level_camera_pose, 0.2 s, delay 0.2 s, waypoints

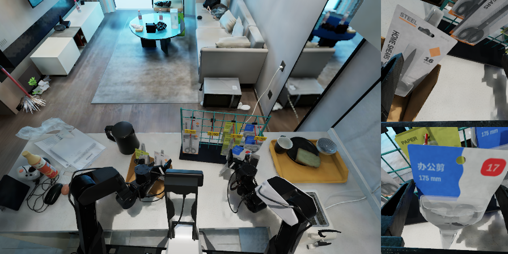R 238 769 437, 10 26 96, 92 33 -19, 83. L -129 820 425, 33 38 87, 86 -50 -10, 100. Camera 1051, 1 79 62, 100 -1 0
R559692359510526596592533481083 L468705356533538587586450490100

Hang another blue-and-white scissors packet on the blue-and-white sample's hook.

R572690359511520597599509487043 L465710356533540585594475476101
